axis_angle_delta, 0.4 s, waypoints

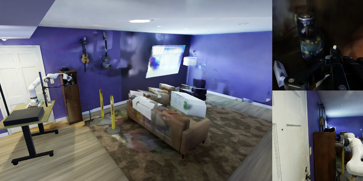R 795 418 186, 21 94 -27, 98 -22 -1, 4. Camera 1018 -3515 1035, 35 89 -31, 93 -36 0

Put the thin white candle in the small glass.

position: -0.1 -0.1 -2.1; rotation: 0.47 -0.70 -0.54 1.1; gripper: 0.0
